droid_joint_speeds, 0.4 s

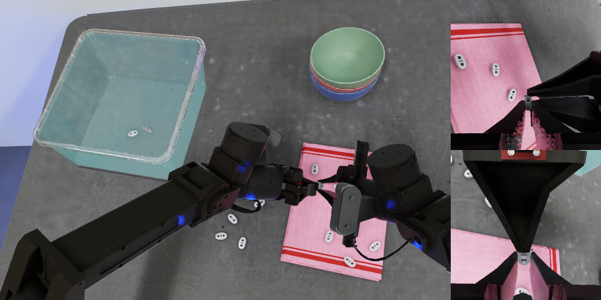R joints 33 85 46 -1 -17 -53, 318 -48 113, 45 64 -62, 87 -14 48, 11. L joints -36 97 64 -11 27 -26, 315 -26 120, 22 -75 -63, -45 -65 61, 5. Camera 2 -7 844, 47 17 -87, 7 -99 -15

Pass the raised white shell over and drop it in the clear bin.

[0.00, 0.00, 0.00, 0.00, 0.00, 0.00, 0.70, 0.00, 0.00, 0.00, 0.00, 0.00, 0.00, 1.00]
